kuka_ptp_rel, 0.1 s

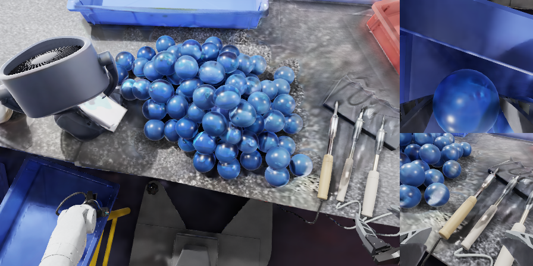R joints -131 -74 150 -123 9 27 72, 255 -404 140, 74 32 -59, 41 -91 3, 79. L joints 97 -68 -86 -38 73 0 -21, 163 445 -343, 15 23 -96, -98 -11 -18, 63. Camera 212 5 765, 28 4 -96, 14 -99 0

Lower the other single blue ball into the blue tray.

L: PTP_REL {A1 -1.09, A2 -0.20, A3 0.22, A4 2.03, A5 0.18, A6 -0.27, A7 0.98}
L: GRIP(48.8)
